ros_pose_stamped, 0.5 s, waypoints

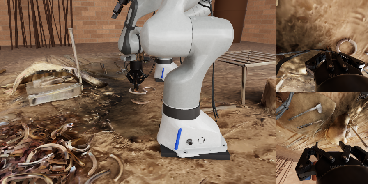R 354 -431 406, 50 1 -86, -2 100 0, 88. L 178 -132 13, 0 0 -100, -96 27 0, 9. Camera 98 936 383, 6 -94 -35, -100 -6 0
right_pose: {position: {x: 0.3539, y: -0.4313, z: 0.4062}, orientation: {x: -0.012, y: 0.965, z: 0.001, w: 0.262}}
right_gripper: {position: 0.0876}
left_pose: {position: {x: 0.1782, y: -0.1318, z: 0.0135}, orientation: {x: 0.603, y: -0.798, z: -0.001, w: 0.001}}
left_gripper: {position: 0.0092}

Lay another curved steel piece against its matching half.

left_pose: {position: {x: 0.1754, y: -0.1261, z: 0.0374}, orientation: {x: 0.563, y: -0.826, z: 0.001, w: -0.002}}
left_gripper: {position: 0.0003}
